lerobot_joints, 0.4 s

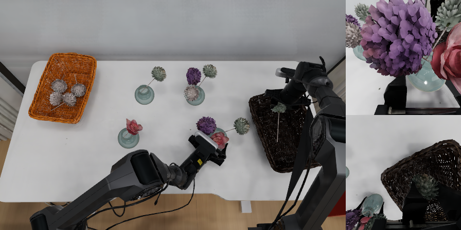R joints -13 123 -90 1 57 3, 425 -376 114, 4 -2 -100, -25 -97 1, 39. L joints -63 151 -76 -28 -56 12, 326 -159 30, 73 -61 -31, -64 -77 -1, 80. Camera 3 5 907, 43 0 -90, 2 -100 1
{"right_j1.pos": -13.0, "right_j2.pos": 122.6, "right_j3.pos": -89.5, "right_j4.pos": 1.0, "right_j5.pos": 57.4, "right_j6.pos": 3.2, "right_grip.pos": 39, "left_j1.pos": -63.2, "left_j2.pos": 151.1, "left_j3.pos": -75.5, "left_j4.pos": -28.2, "left_j5.pos": -56.0, "left_j6.pos": 12.1, "left_grip.pos": 80}

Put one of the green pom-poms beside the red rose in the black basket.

{"right_j1.pos": -13.9, "right_j2.pos": 125.5, "right_j3.pos": -86.8, "right_j4.pos": 1.3, "right_j5.pos": 52.4, "right_j6.pos": 2.3, "right_grip.pos": 28, "left_j1.pos": -63.2, "left_j2.pos": 151.1, "left_j3.pos": -75.5, "left_j4.pos": -28.2, "left_j5.pos": -56.0, "left_j6.pos": 12.1, "left_grip.pos": 69}
